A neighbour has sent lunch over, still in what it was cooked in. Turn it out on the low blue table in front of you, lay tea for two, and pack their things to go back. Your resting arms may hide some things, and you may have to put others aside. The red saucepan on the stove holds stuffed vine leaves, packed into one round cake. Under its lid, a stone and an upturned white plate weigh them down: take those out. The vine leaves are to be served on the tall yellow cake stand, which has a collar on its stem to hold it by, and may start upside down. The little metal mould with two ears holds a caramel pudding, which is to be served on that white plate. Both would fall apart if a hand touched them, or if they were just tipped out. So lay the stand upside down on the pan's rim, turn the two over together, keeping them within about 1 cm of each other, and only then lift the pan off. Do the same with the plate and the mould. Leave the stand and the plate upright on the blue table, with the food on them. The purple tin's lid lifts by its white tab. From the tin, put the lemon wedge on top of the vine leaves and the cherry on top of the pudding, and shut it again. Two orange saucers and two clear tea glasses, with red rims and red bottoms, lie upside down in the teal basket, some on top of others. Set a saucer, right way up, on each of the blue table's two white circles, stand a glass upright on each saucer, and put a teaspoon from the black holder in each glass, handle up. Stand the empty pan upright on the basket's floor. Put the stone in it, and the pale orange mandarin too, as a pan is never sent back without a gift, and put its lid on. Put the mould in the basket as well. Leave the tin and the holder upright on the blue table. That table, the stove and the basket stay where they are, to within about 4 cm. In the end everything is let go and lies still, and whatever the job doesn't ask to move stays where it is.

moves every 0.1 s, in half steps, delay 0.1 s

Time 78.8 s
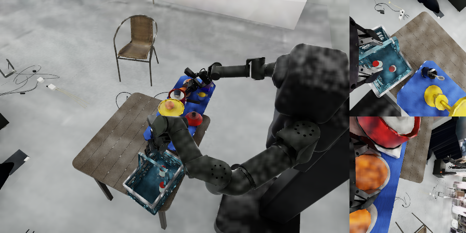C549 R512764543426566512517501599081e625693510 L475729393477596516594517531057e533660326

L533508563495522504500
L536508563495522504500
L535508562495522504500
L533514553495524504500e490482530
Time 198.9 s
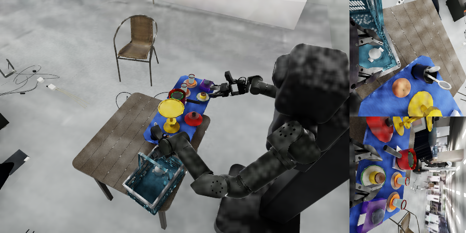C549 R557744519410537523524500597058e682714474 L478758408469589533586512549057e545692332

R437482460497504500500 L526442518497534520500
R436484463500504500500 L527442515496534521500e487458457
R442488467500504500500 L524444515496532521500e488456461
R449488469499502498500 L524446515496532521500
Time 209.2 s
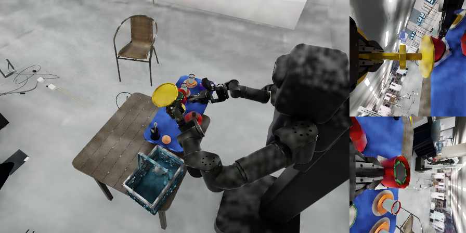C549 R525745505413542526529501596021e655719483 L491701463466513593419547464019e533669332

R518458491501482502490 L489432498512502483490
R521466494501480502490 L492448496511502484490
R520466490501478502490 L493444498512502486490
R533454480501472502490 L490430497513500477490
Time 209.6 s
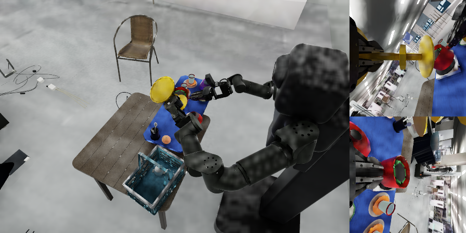C549 R529739502410542515517502599021e660716487 L489692462469511594425558469019e533666330

R545442470501466502490 L490414497515502471490
R551438468502462503490 L489406496520502470490
R553440470502462503490 L492414496519502468490
R547446472501464502490 L504438495516504468490
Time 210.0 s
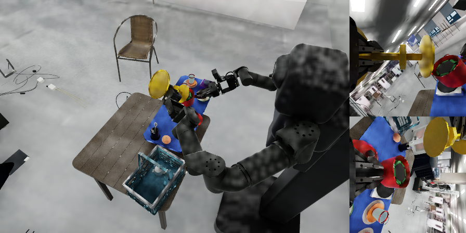C549 R539728494410541488488502599021e669708497 L488678462472508596443579477019e533663328

R539450472503464500490 L511450494517504469490
R527460477501462502490 L518468494517504467490
R518466481502462503490 L525478496516504465490
R510476487501464502490 L526482495515504466490
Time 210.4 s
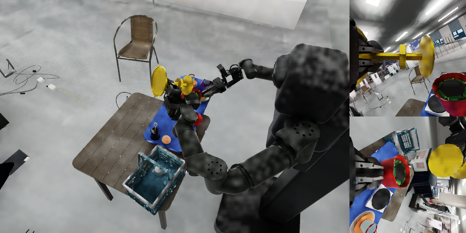C549 R545721488415541466464502593021e673700505 L491672461476505597461591486019e534663326

R504476489501462502490 L526482495515504466490
R502478489502462503490 L526484495513504465490
R502478489502462503490 L528484494513504465490
R501476484501462502490 L528484494513506465490
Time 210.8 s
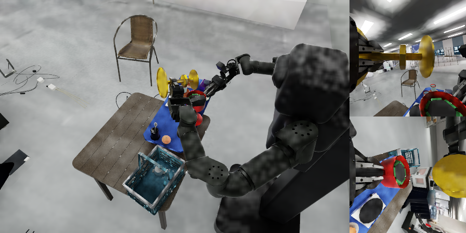C549 R547718484430541441436502577021e669693512 L498670460480502598489599496019e535666324

R498472484501464502490 L526484495512506466490
R492464476502464503490 L526484495512506466490
R487460470502462503490 L526482495512506466490e508520491
R480454465501462504490 L526484495512506466490e508520491
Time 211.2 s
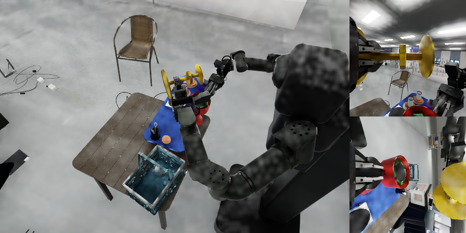C549 R547714479447541426420502560021e661691516 L503669460484499599512599502019e536668322

R475448461498464504490 L526484495512506463490
R478452464500468503490 L528486494510506464490
R480458470501474504490 L527484492510506464490
R485470481500484503490 L526486495510506464490
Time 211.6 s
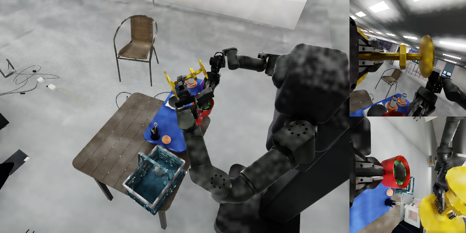C549 R544705471468541415407502536021e647691517 L509666459489496599541591509019e538671321

R489480488500490503490 L526486495509506466490
R495490496 L528486494509508466490
R497492500 L525484493509508466490
R498494501 L526486495508508464490
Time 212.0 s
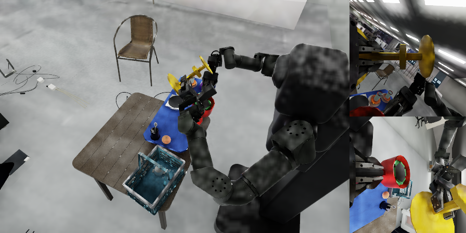C549 R543703469471541413405501532021e643691516 L514665458492493599561578510019e539673319

R498494501 L528486494508508464490
R498494501 L530490493506508465490
R498496501 L531496491506508465490
L534500492506508465490
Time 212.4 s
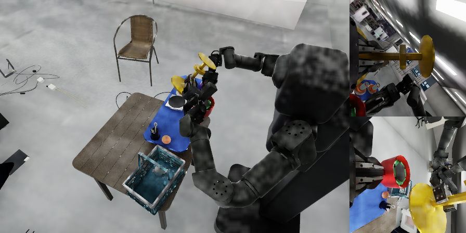C549 R543703469471541413405501532021e642691516 L521664457496491600582556508019e540675318

L536504490506508465490
L537506489505510464490
L537508489505510464490e517524489
L537508489505510464490e517524489
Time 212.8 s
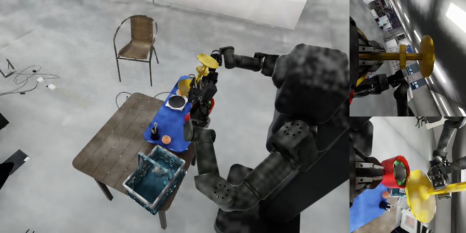C549 R543703469471541413405501532021e642691516 L529666455501488599594533503019e543678316

L538510491505510464490
L534510492504508469490
L528510491502506473490
L522510493503506478490
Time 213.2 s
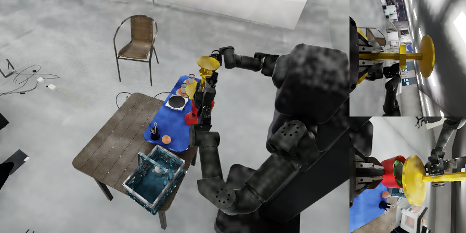C549 R543703469471541413405501532021e642691516 L535669454504486599599510498019e545681314

L516510495503506480490
L510514497502504489490
L507514500
L503510500
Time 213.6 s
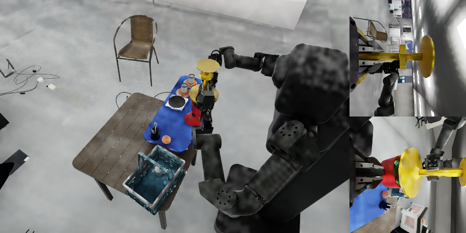C549 R543703469471541413405501532021e642691516 L538671453505485599600502495019e547683313

L503508500
L502508499
L502510499
L500510500
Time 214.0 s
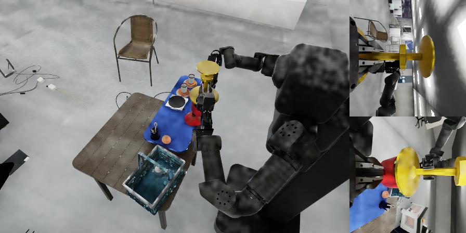C549 R543703469471541413405501532021e642691516 L538673453505485599600501495019e547684313

L501510502
L501506502
hold
L500496500
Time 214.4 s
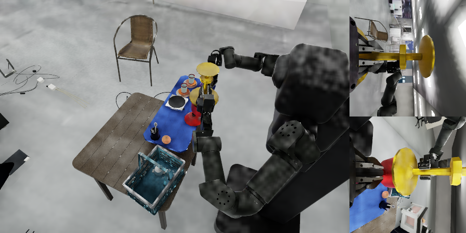C549 R543703469471541413405501532021e642691516 L538676453505485599600501495019e548684313

L500496500
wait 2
L498500501
L498504504
L498506504
L500506500
L500506500
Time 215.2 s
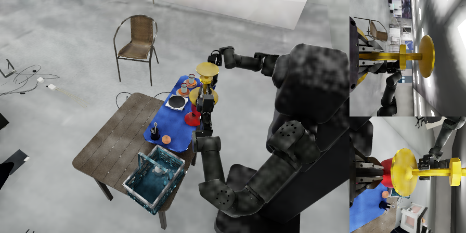C549 R543703469471540413405501532021e642691516 L538676453505484599600501495019e548685314

L500508500
L500508500
L500508500
L500508500
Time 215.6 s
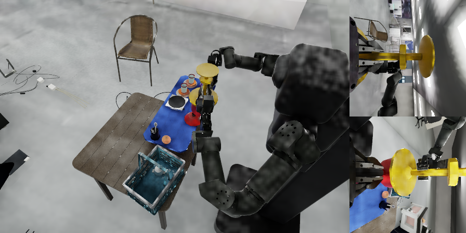C549 R543703469471540413405501532021e642691516 L538677453505484599600501495019e548685314

L500508500
L502508499
L502508499
L500510500
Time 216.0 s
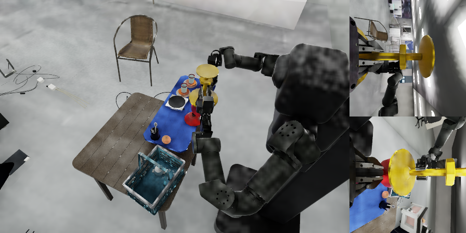C549 R543703469471540413405501532021e642691516 L538678453505484599600501495019e548686314

L500510500
L500508500
L500508500
L500504500
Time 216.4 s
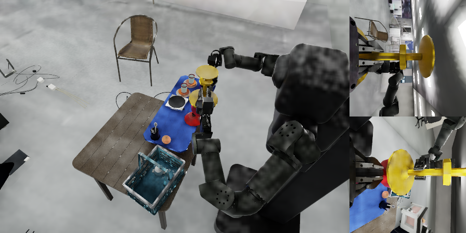C549 R543703469471540413405501532021e642691516 L538680453505484599600501495019e548686314

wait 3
R500500500499500498490
hold
R500502500495500496490
R500504500492500493490
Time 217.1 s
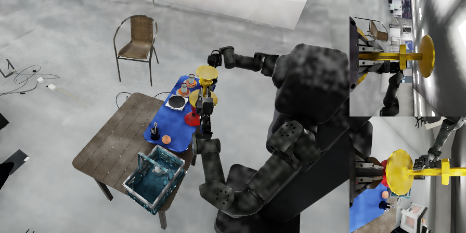C549 R543703469472539413405502532021e642691516 L538680453505484599600501495019e548687314

R498506501491500492490
R498506501491500492490
R500506500491500492490
R500506500492500493490
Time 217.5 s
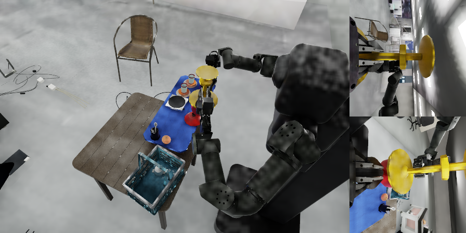C549 R543703469474535410406509531021e641692516 L538680453505484599600501495019e548687314

R500504500495500494490
R500504500
hold
hold
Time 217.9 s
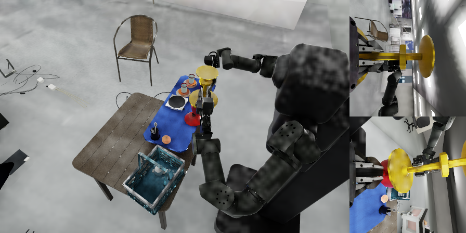C549 R542704470474534409406512531021e640692515 L538680453505484599600501495019e548687314

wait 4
L500504500
L500506500
L500506500
L500506500
L501508502
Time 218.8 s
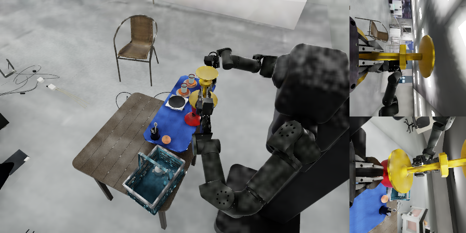C549 R542704469475534409406513531021e640692515 L538681453505484599600501495019e549687314

L501510502
L503508500
L500510500
L500510500
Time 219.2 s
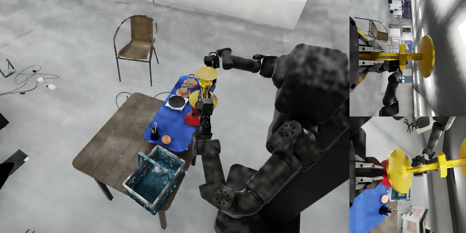C549 R543704469475534409406513531021e640692515 L538681453505484599600501495019e549687314

L500500500
hold
hold
hold
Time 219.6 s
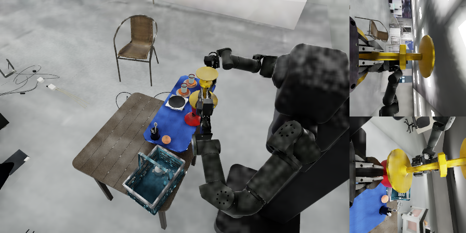C549 R543704469475534409406513531021e640693515 L538682453505484599600501495019e549687314

hold
R497498500502500509490 L502500496504500509490
R496496501505500516490 L505500494507500515490
R493498500511500524490 L510506490511500524490
R491496502514500532490 L513506487514500532490
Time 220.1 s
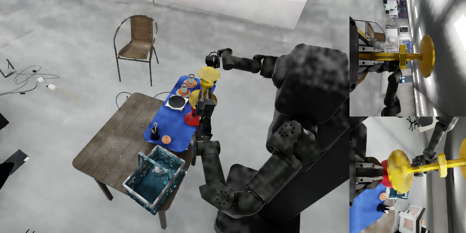C549 R541703469471534411405501531021e642693515 L539680452507479598599514496019e549688315

R492496503514500535490 L514508489514500532490
R492496503514500535490 L516510491513500533490
R491494502517500535490 L514512492514500535490
R493492500517500535490 L512512493515500533490
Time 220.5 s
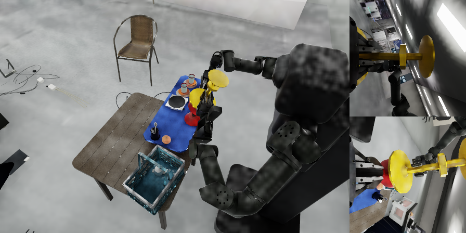C549 R539701470462535414408473529021e644695514 L542681449514472595592539498019e551691316

R493490500514500535490 L512510493515498533490
R494488499514500535490 L510510493514498535490
R494486499515500536490 L507510492513498533490
R494486499514500537490 L505510494514498535490
